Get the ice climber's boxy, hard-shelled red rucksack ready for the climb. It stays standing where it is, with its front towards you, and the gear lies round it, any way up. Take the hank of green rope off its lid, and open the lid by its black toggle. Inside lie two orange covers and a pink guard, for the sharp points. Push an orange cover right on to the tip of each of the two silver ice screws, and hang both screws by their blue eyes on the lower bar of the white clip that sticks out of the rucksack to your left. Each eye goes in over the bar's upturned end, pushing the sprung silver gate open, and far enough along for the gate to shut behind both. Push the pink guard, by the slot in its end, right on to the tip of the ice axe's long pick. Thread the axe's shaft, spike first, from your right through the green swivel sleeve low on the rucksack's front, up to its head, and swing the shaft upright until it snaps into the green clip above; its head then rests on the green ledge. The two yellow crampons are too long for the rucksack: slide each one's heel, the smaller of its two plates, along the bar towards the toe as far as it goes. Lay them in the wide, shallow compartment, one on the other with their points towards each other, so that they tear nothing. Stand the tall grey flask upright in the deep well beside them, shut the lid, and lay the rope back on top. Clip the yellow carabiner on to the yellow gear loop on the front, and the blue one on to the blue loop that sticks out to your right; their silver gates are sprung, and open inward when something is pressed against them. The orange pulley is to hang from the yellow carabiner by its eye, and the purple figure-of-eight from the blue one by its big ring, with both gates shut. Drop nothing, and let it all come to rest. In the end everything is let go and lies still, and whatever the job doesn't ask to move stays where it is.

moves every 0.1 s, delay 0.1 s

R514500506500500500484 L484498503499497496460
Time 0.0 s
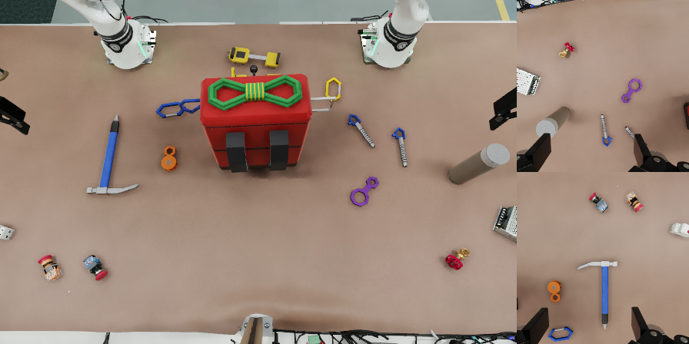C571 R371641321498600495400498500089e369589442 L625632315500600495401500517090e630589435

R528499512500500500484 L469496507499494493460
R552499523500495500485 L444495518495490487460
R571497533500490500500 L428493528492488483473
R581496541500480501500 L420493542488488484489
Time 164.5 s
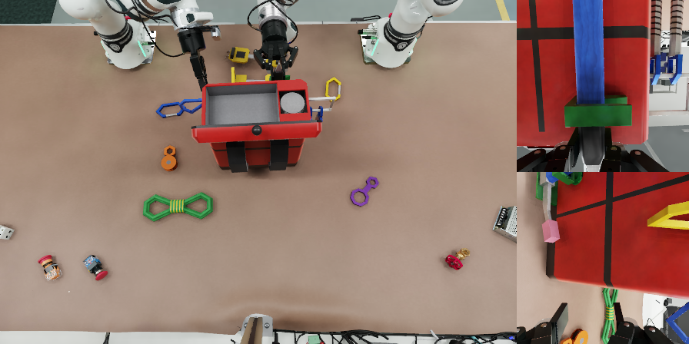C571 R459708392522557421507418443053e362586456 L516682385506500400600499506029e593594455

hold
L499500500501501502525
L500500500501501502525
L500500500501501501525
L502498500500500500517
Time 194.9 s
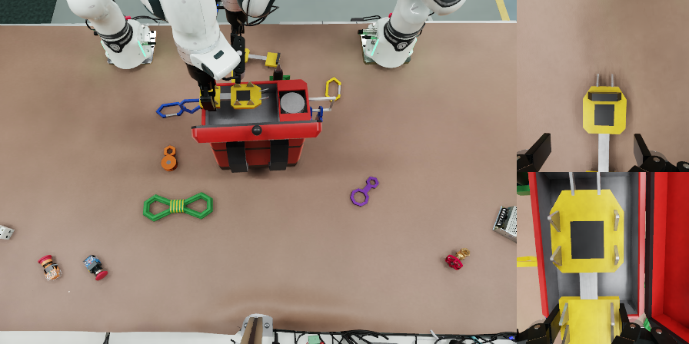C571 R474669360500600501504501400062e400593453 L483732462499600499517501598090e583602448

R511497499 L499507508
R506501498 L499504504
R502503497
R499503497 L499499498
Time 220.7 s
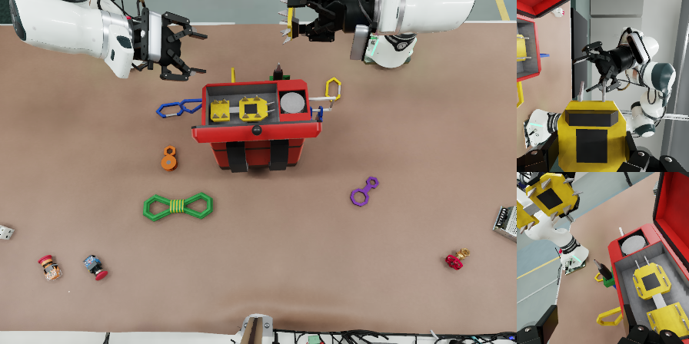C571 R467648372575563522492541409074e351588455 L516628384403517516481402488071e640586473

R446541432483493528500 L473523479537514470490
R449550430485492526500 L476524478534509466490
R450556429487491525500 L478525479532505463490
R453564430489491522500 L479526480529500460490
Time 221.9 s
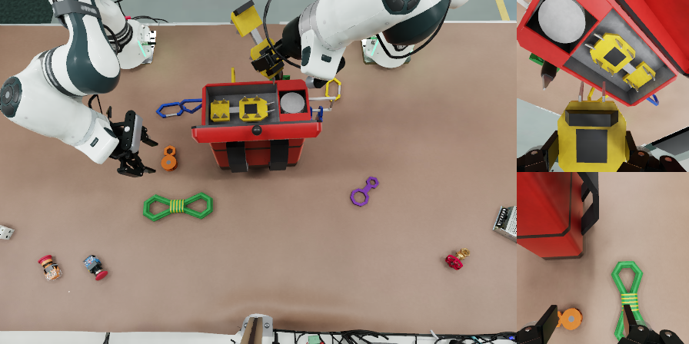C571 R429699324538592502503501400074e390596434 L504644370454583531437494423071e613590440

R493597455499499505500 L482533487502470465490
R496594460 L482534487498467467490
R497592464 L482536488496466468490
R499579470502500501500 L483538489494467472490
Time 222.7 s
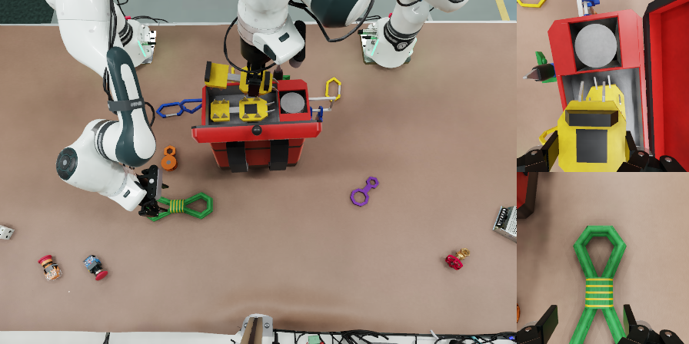C571 R427738309533595501506499400074e404616413 L498659363493600503499503400071e599597434

R501512495 L495523497498493493490
R500512497502502498500 L495516498499497495490
R498514499 L496512499499499496490
R498513500 L495512500499500496490
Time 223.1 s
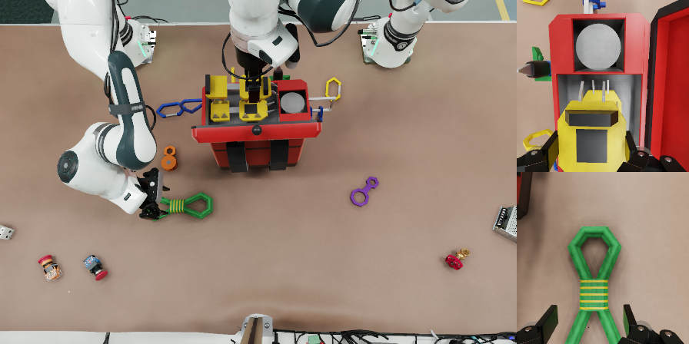C571 R428738308534594500505498400074e405617412 L498662362496600501504501400071e596598434

R499509500 L495512501500500496490
R501504500 L495512502500500497490
R502499500 L496509501
R502496500 L498505500
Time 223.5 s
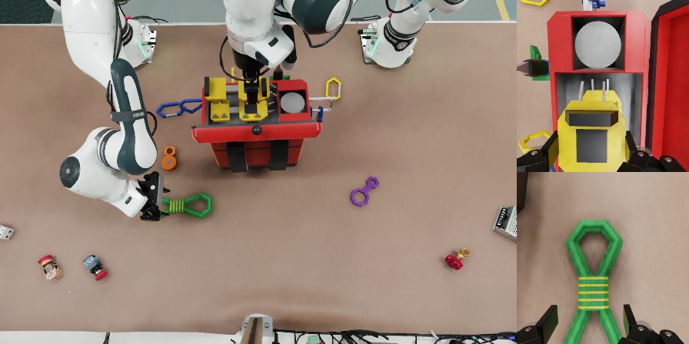C571 R427742308534594502505500400074e405620411 L497665362498600501504501400071e595599433

R500496501
R499497502 L502498499
R499498502 L503497500
R499498502 L502498501
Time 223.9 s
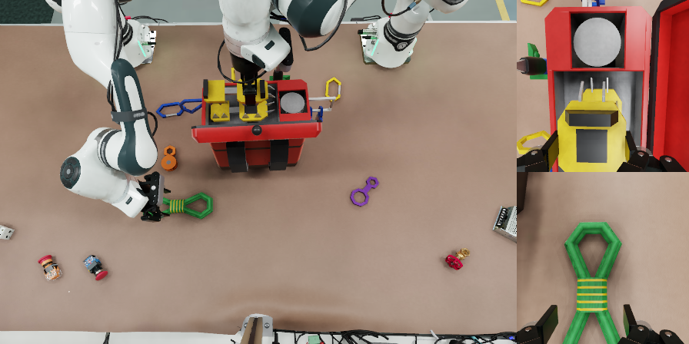C571 R428741307534594502505500400074e406620410 L497666362499600501505501400071e594600433

R499498503 L502499502
R499498503 L502500502
R499498503 L502500502
R499498503 L502500502
R499498503 L502500502
R499498502 L502500502
R499498502 L502500502
L502500502
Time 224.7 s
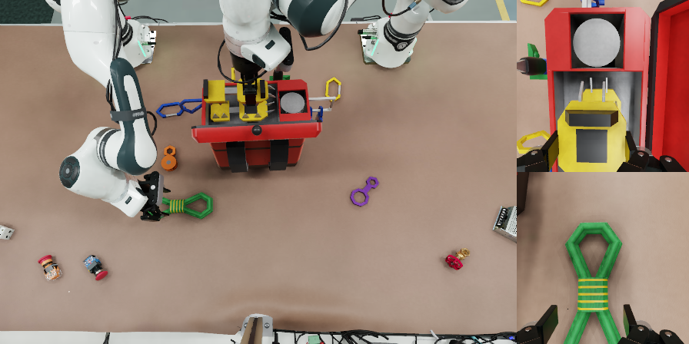C571 R428741308535594502505500400074e405619411 L497665362499600501505501400071e594600433

L502500502
L501500502
hold
hold
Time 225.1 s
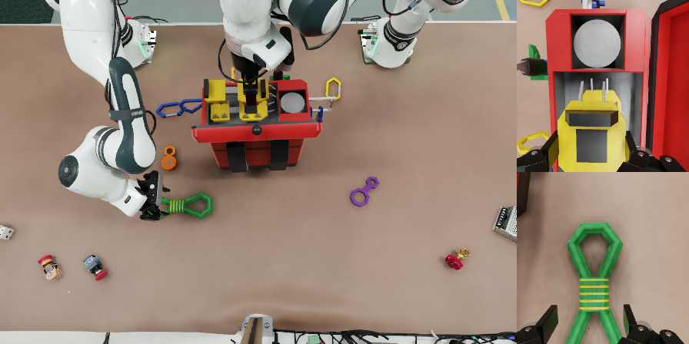C571 R427741308535594502504500400074e405619411 L497665362499600501505501400071e594600433

hold
hold
hold
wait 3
R501487503500500498460
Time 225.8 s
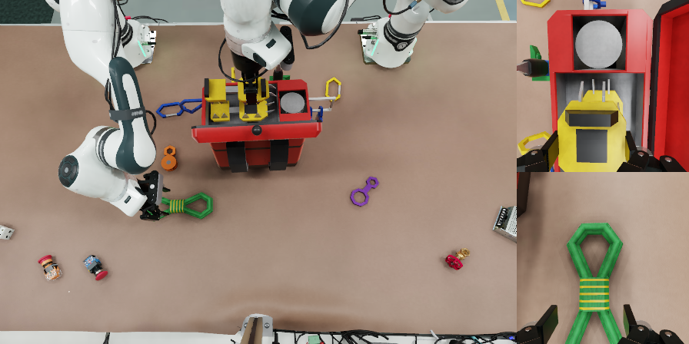C571 R428741308535594502505500400074e405618411 L497665362499600501505501400071e594600433

R502473507501501496460
R511451517503503489460
R519433527504505482460
R526422535504506478474
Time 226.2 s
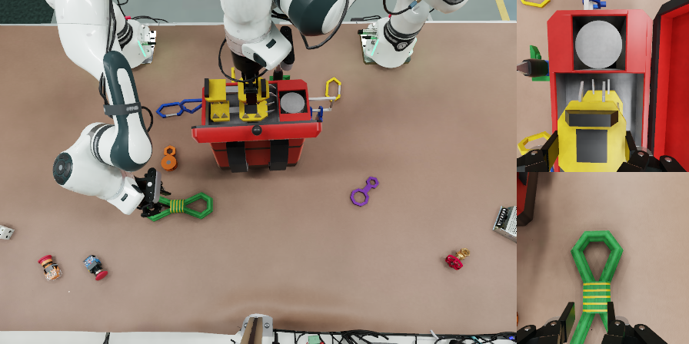C571 R430732310541591503503502400033e402614415 L497665362499600501505501400071e594600433

R530418541504505476481
R531419545504504476500
R532422546503503477500
R531425547502503479500
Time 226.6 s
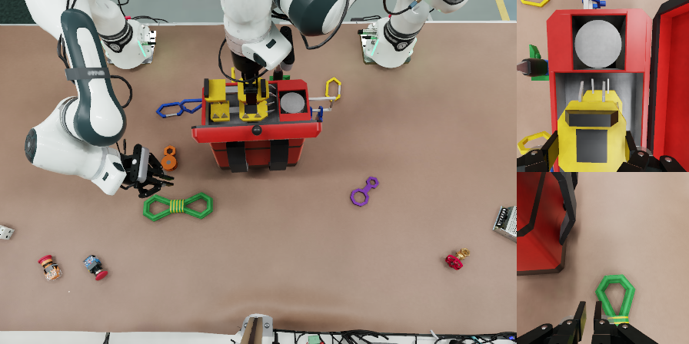C571 R438711319559581504500504400013e394602423 L497665362499600501505501400071e594600433

R530426548502502480500
R529427552501501482500
R528427553500500483500
R527429557498500484500
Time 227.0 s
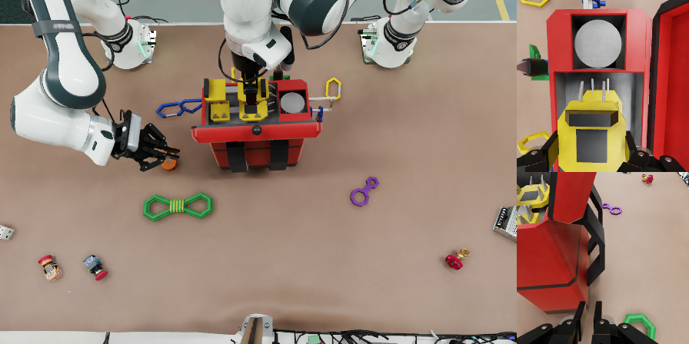C571 R447690332572569505501506400013e382593436 L497665362499600501505501400071e594600433

R526431559497500485500
R526438559496500487500
R526444559496499489500
R526458548496500493500e466495542
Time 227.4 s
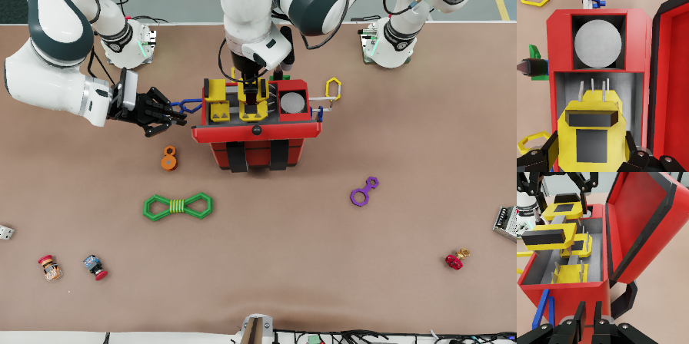C571 R455672349581558506504504400013e369587450 L497665362499600501505501400071e594600433

R526471536496500495500e480498531
R518483518496501498500
R509492504497502499500
R502495494498503499500
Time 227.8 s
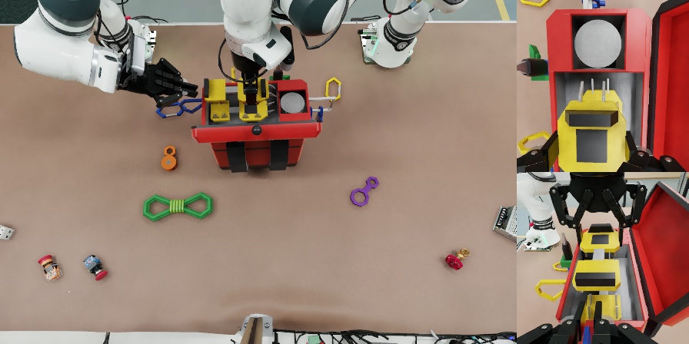C571 R463664362584554507508502400013e361586459 L497665362499600501504501400071e594600433

R500494491499504499500
R500493491498503499500
R501493491498503499500
R501493493
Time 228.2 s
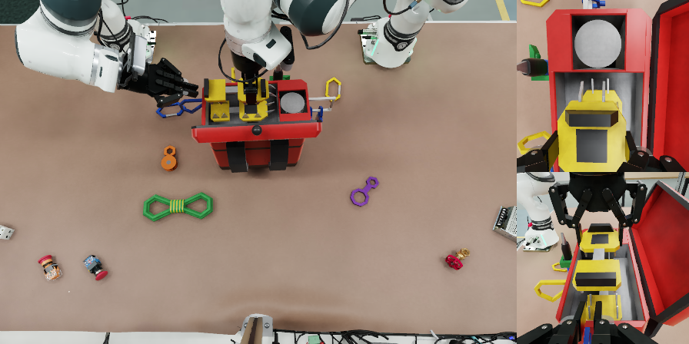C571 R463664362584554506506502400013e361586460 L497665362499600501504501400071e594600433

R501494495
R501495497
R501497498
R501498499
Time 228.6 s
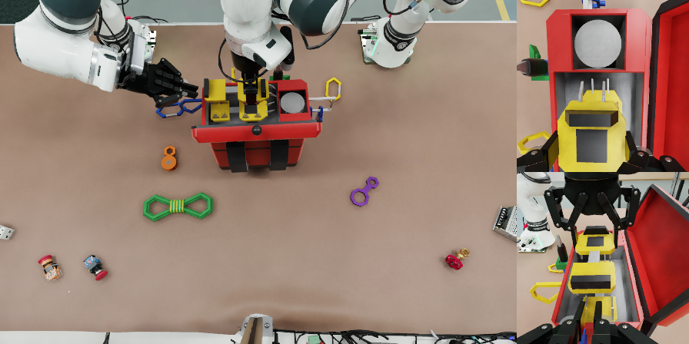C571 R463663360584553504504500400013e361586460 L497665362499600501504501400071e594600433

hold
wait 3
R505501502
R509501502
R509502502
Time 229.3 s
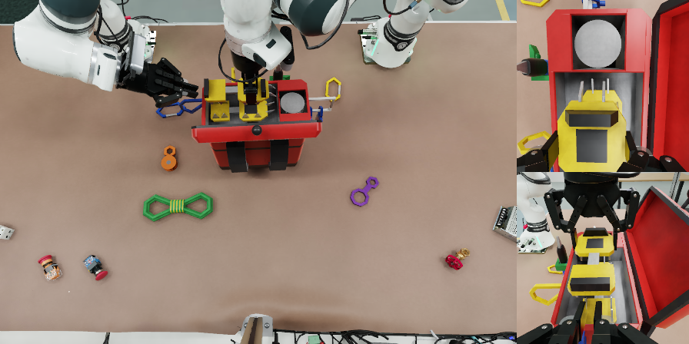C571 R464662361585553504504500400013e361586460 L497665362499600501504501400071e594600433

R509503502
R509503501
R510504500
R511504500
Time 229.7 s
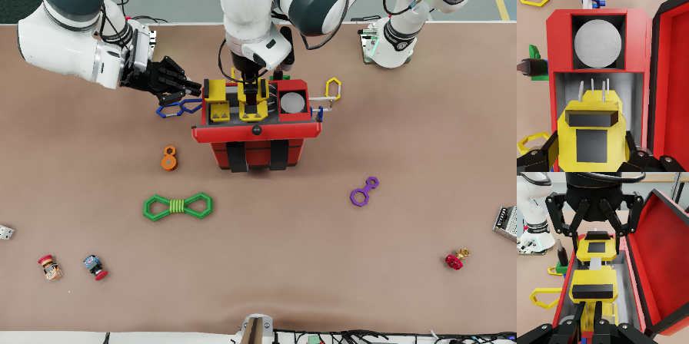C571 R466662361585553504505500400013e362586460 L497665362499600501504501400071e594600433

R511505499
R512505498
R510506498
R508506497
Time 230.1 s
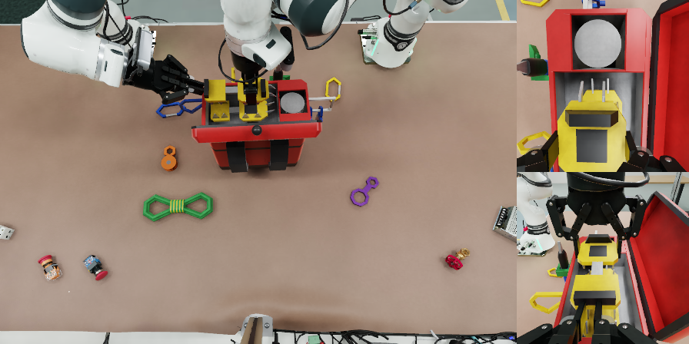C571 R468661362585553503505499400013e362586460 L497665362499600501504501400071e594600433

R507506497
R507506497
R507506497
R507506497
R506505498
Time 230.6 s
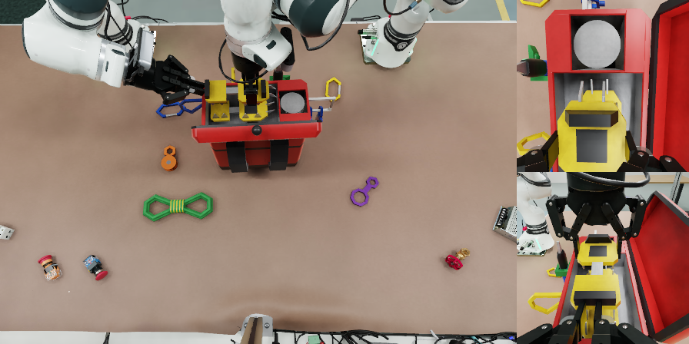C571 R468662362585553503504499400013e362586460 L497666362499600501504501400071e594600433

R504504498
R502502499 L498498502
L497497502
R501498500 L497497503
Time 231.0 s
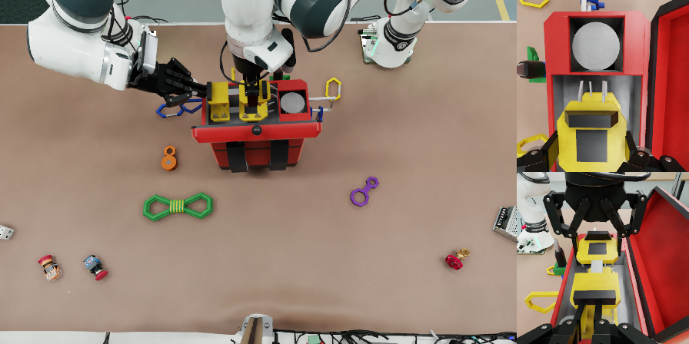C571 R469663361584554504505500400013e364586459 L498666361499600501505501400071e594600433

R501497501 L497497503
R501497501 L497497503
R501497501 L497497503
R501497501 L497497503
R501498501 L497498503
R501498501 L497498503
R501498501 L497498503
R489498500499500499500 L497498503
R476498499 L497498503
R465498492499500499540 L497498502
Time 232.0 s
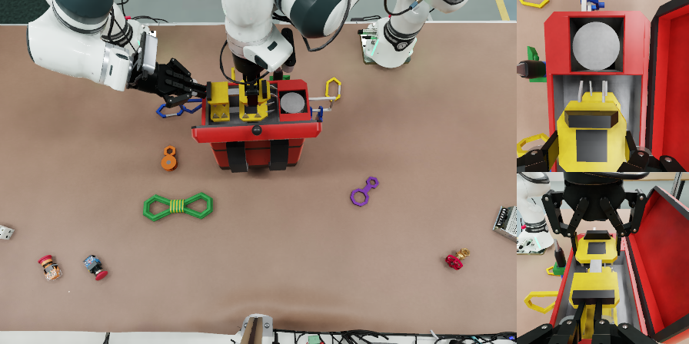C571 R468663360584554503504500400013e363586458 L497666362499600501504501400071e594600433

R456498488499499499540
R448511473499498505540 L505501497
R442526459498498511540 L508502495
R446544448498497521532 L508507495501498498490
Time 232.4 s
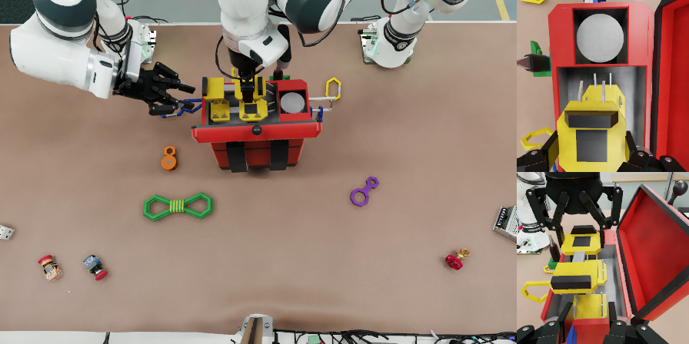C571 R460664355584554502502501400048e363586457 L495665363498600500503500400071e594600433

R452558442498497528519 L506511497501499497490
R460567440499497532506 L505519499501499497490
R464571440500498533500 L503525501501500497490
R465574441500498532500 L503530501
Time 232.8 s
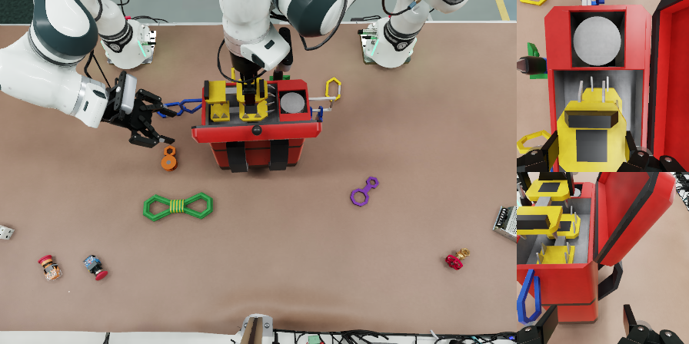C571 R448678339569572501503498400074e373588447 L496667362499600501504501400071e594600433

R463575441499499531500 L502532500
R462577443499500530500 L502528499
R461577446499500530500 L502524500
R462578451500500530500 L502519500
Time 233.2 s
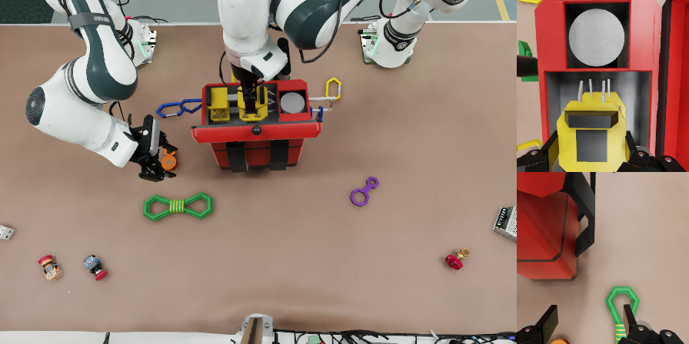C571 R443703322542591501505499400074e390598430 L496675362500600501504501400071e593601432

R463579455500500530500 L502517499
R466578462499501528500e534547458 L502513499
R469576468499501527500e531548463 L502509499
R473563478499501523500 L502507499
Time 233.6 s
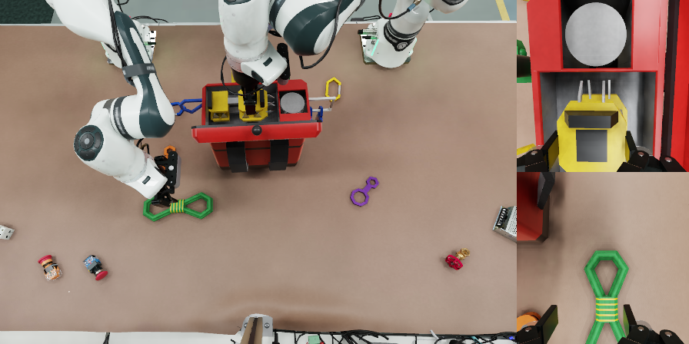C571 R438727312516599500505499400074e403611419 L496678362500600502504502400071e593601432

R475550484500501519500 L502505499
R476528489500501513500 L502505499
R475510492500501508500 L502505499
R474498494501501505500 L502505499
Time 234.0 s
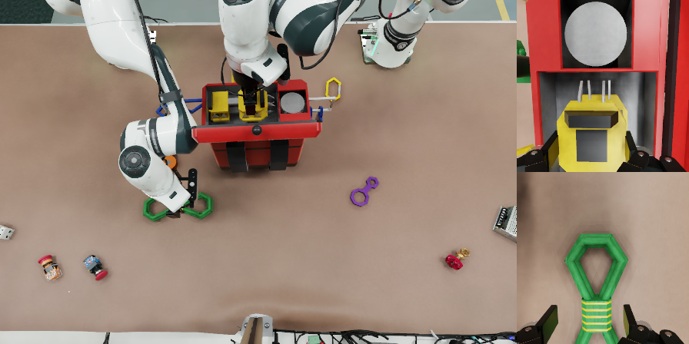C571 R438741309504600499505499400074e410620413 L496678362500600501504501400071e593601432

R475494496501501504500 L502504499
R475494497501501504500 L502502499
R475495498501501504500 L502502499
R478496500502501503500 L502501499
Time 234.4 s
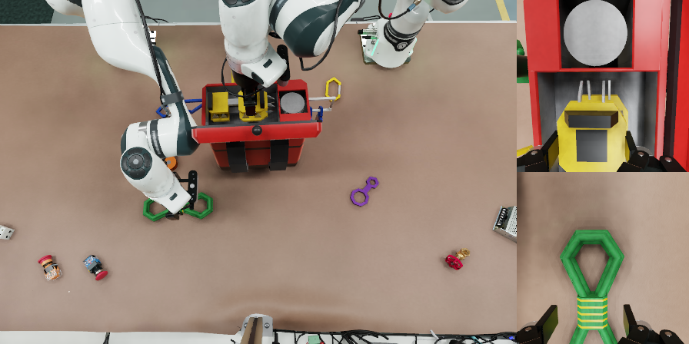C571 R437741308502600498506498400074e410621413 L496679362500600501504501400071e593601432

R483496502 L502501499
R490496503 L502501500
R497496503 L502501500
R502497504 L502501501
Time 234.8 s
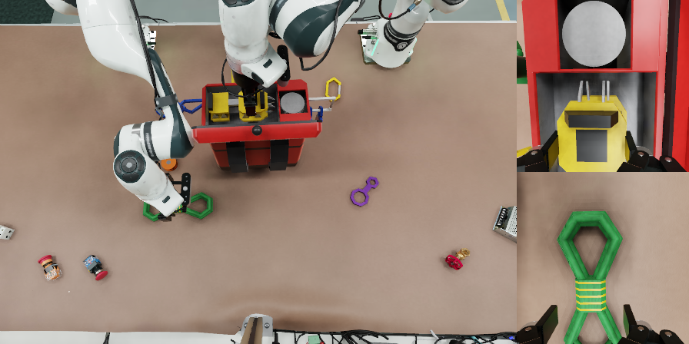C571 R431740307499600500504500400074e409621412 L497679362500600501504501400071e593601432

R503499504
R503501503
R502502503
R501502503
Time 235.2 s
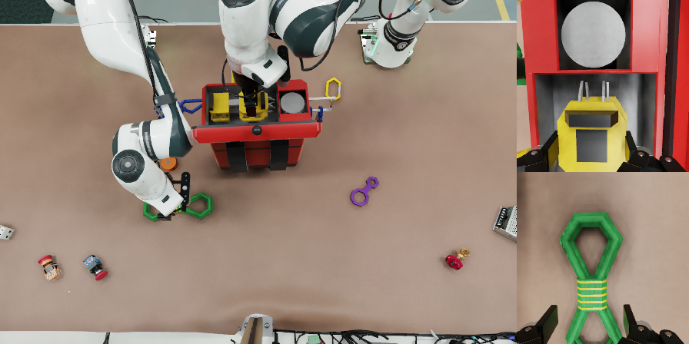C571 R432740307499600500505500400074e409620412 L497679362501600501504501400071e593601432

R500502502
hold
hold
hold
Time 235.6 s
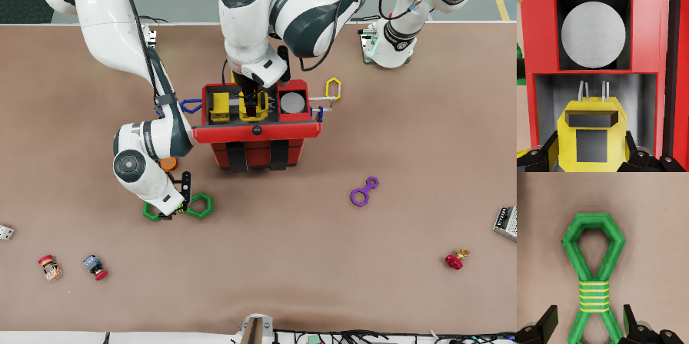C571 R432740308499600501505501400074e409620412 L497679362501600501504501400071e593601432

hold
hold
L500499501501499500514
L500499501501499500512
L500499501501500500512
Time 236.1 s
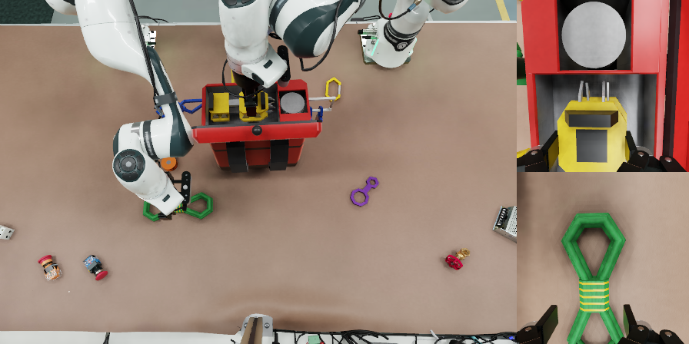C571 R432740308500600501505501400074e409620412 L497679362501600501504501400075e593601432

L500499501501500500507
hold
hold
hold
